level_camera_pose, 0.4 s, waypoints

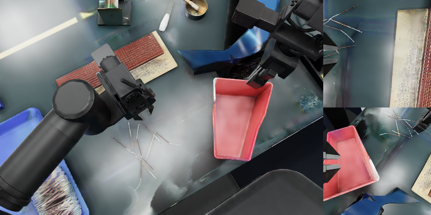R 212 625 237, -24 95 -19, 40 28 87, 9. L -47 739 191, 16 99 -6, 82 -10 56, 14. Camera 836, 0 96 27, 100 0 0
R553656309476595481540528587009 L488685298516599494582490556014

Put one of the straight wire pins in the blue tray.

R548672296501600501558498581008 L491699292500600500572500569013
